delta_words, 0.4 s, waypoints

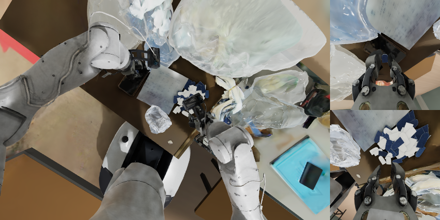R 120 659 -76, -29 92 26, 88 14 46, 28. L -123 660 103, 16 98 -11, 6 -12 -99, 16. Camera 728, 0 100 -9, 100 0 0

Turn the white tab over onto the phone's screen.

R right 4 down 33 tipnear 2 ccw 2 tipright 10 close 1 L right 1 down 37 away 1 tipaway 7 cw 3 tipleft 7 close 2
